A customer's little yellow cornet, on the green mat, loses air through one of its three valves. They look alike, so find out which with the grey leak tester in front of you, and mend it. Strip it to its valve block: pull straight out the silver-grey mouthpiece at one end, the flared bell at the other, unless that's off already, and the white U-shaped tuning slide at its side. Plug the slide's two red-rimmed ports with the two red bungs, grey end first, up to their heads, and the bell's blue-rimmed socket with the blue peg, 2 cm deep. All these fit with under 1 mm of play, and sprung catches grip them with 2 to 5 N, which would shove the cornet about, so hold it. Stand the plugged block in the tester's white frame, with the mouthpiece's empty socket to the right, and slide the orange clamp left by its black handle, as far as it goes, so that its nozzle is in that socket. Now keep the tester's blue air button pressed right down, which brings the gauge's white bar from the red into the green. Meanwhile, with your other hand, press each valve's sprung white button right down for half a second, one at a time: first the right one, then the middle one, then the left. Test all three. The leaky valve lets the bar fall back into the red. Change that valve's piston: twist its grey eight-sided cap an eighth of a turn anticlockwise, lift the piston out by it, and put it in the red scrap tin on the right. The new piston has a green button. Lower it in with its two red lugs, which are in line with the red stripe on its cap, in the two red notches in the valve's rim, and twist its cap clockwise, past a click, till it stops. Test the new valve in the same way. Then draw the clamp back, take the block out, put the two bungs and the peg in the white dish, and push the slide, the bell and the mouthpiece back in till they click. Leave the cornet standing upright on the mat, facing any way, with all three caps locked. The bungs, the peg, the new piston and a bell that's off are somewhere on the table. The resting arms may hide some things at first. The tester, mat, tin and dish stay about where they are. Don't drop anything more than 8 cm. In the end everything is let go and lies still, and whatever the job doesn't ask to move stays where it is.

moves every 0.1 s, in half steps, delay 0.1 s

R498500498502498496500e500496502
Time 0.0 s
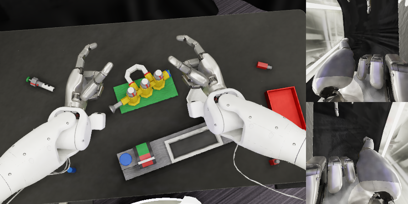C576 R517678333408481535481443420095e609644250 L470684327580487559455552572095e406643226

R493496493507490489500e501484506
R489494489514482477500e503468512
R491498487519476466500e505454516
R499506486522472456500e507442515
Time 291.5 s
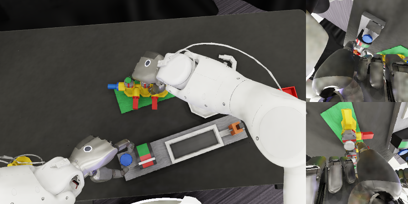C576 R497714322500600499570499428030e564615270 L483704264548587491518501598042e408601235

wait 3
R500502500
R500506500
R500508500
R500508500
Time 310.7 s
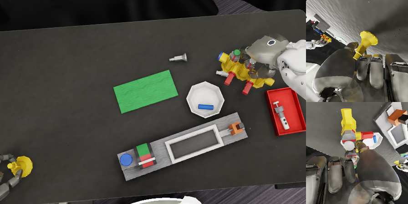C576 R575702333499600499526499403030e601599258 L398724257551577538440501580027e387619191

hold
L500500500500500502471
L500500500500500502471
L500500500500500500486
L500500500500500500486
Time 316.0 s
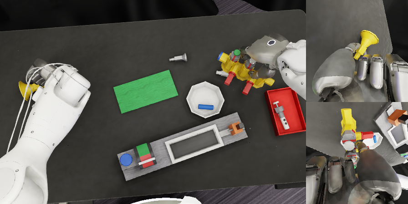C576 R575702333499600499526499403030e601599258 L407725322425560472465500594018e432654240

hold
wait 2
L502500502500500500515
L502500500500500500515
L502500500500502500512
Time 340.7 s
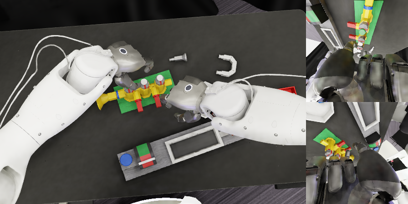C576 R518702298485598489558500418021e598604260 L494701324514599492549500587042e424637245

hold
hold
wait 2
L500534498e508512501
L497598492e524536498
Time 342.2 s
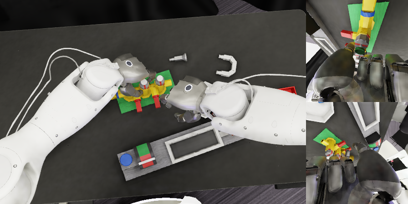C576 R518702298485598489558500418021e598604260 L494717322513599492550500586029e430642246

L500500500500500500475
L498500500500500500475
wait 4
L500494500
L500488500
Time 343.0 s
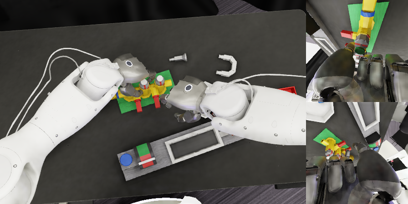C576 R518702298485598489558500418021e598604260 L494717322513599492550501586029e430642246

L504492504
L505498507500498498490
L508500505500496498490
L508500505502496498490
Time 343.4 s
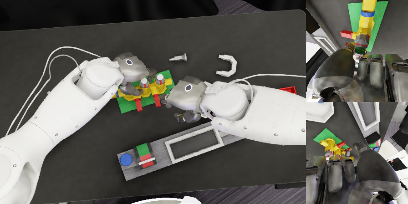C576 R518702298485598489558500418021e598604260 L494716323513599492549500587029e430642246

L508500505
L506500503
hold
hold
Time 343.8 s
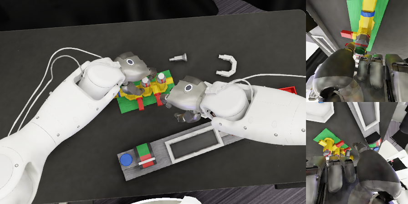C576 R518702298485598489558500418021e598605261 L495717324513599493548499588029e431642246

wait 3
R502504504500502498500e496500502
R508514519498504496500e489504507
R515526535497510492500e481510512
R522538550497514490500e471516515
R527544563499518488500e464520519
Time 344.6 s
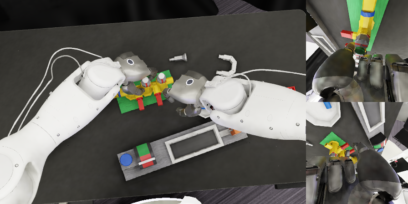C576 R521707307489599489551496414021e594607263 L495716324514599493548499588029e431642246

R528548569499520486500e456526520
R525548577499522486500e450530522
R521544578499522488500e446536519
R517538578501522488500e444538517
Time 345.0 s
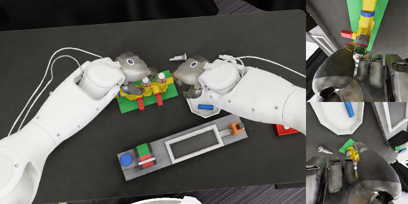C576 R527717324497599490535491407021e584613267 L495716324514599493548499588029e431642246

R509532575503520490500e443540513
R498524572505520494500e443542509
R488518565506518497500e443542505
R483510559506514499500e446538501
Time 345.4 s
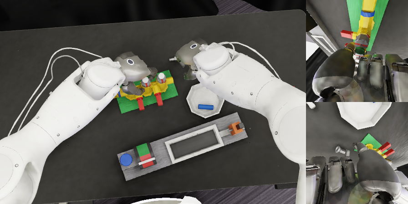C576 R528722341501600494519494402021e572622269 L495716323514599493548499588029e431642246

R478504548506512501500e452536500
R475500538506512501500e460532496
R475498530504510502500e466526495
R480498520504506502500e474520496
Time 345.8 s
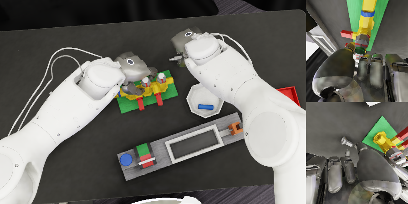C576 R523722351499600498510498400021e563628269 L495716324514599493548499588029e431642246

R487500509e486510497
R494500503e494504499
hold
hold
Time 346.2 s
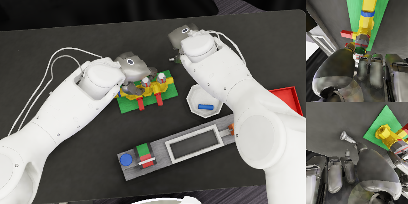C576 R522722352499600500509500400021e560631269 L495716324514599493548499588029e431642246

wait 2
R504514498e500514498
R512544499500498500500e495544492
R518564496500496500500e487566483
R513550491e491552485
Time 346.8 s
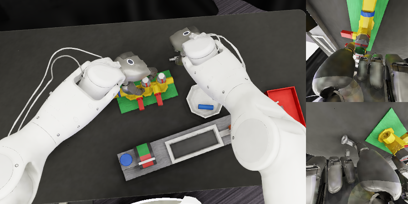C576 R524730352499600499510500401021e559637267 L495716324514599493548499588029e431642246

R504520496e497520494
hold
hold
hold
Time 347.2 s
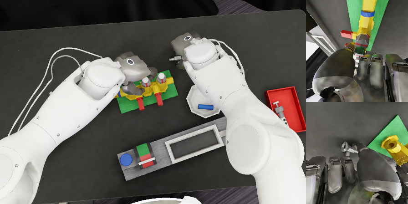C576 R525732352499600499511500401021e558642266 L495716324514599493548499588029e431642246

hold
R500500500500500500479
R500500500500500500479
R500500500500500500493
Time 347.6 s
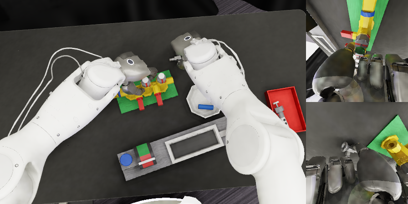C576 R525732352499600499511500401010e559640266 L495716324514599493548499588029e431642246

R500500500500500500493
R500500500500500500493
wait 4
R500470500
R500440500
R503456506
R502490502
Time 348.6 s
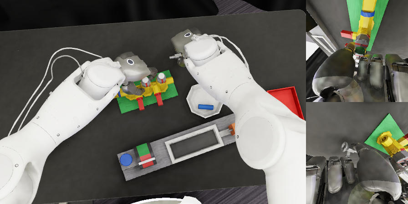C576 R525725351499600499511499401010e562633268 L495716324514599493548499588029e431642246

hold
hold
R504502496500498502493e506498501
R511506485500496504493e522490502
R519508470497492508493e540480504
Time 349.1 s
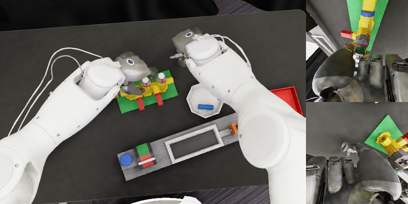C576 R526726349498600499513499401010e565630269 L495716324514599493548499588029e431642246

R522506456497490512493e552472503
R519500445497488516493e560466499
R511492439496488518493e560468497
R503488440498490518493e555470493
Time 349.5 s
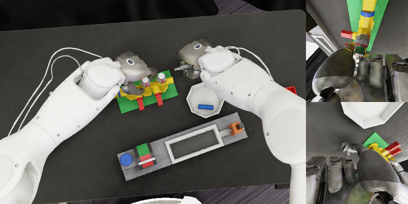C576 R529726339488599496520498402010e574625269 L495716324514599493548499588029e431642246

R496484449499492516493e543478494
R497488470499496510493e527486494
R499494492e510496499
hold
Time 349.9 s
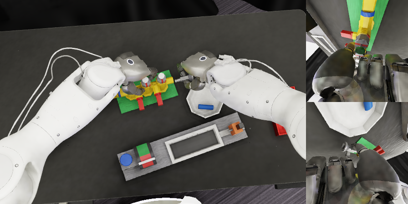C576 R528724330479598494525499403010e583621268 L495716324514599493548499588029e431642246

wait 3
R498498500
R494498501
R492498503500498498493
R494498501
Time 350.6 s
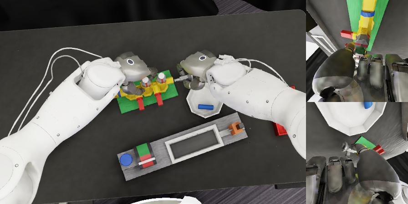C576 R528723331480598494526499403010e582621268 L495716324514599493548499588029e431642246

R496500500
R494500497
R492500497
R490500497
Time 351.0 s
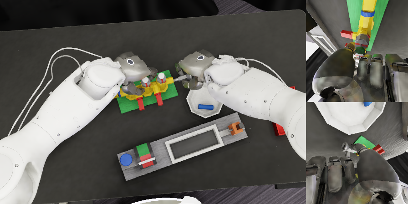C576 R527723330480598494526499403010e582621268 L495717324514599493548499588029e431642246

R490500497
R488498497
R486498497
R486498495
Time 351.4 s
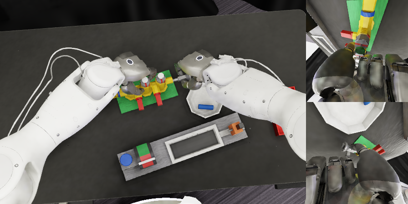C576 R526724331481598494525499403010e581621268 L495717324513599493548500588029e431642246

R484498495
R500500500500500500493
R500500500
R496500498 L504498498
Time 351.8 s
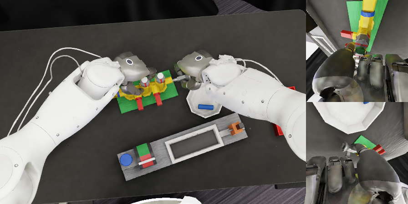C576 R526724331481598495525499403010e581621268 L494717324513599493548500588029e430642246

R496500498
R496500500
R496500500
R494498497
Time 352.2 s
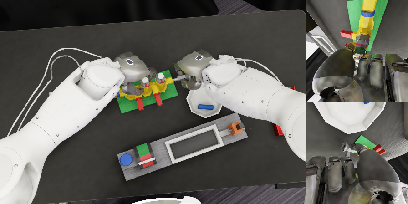C576 R526724331481598495525500403010e581621268 L495717323513599493548500588029e430642246

hold
hold
hold
hold
